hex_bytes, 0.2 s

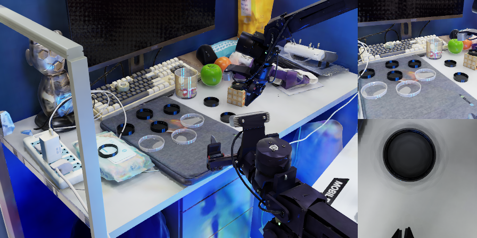R 211 653 1207, -25 97 6, 38 4 93, 3. L 116 527 816, -30 -1 95, 95 1 30, 88. Camera 725, 0 51 86, 100 0 0

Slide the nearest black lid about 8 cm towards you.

84F7F18337EC76C7DCFFF800800800800800800000
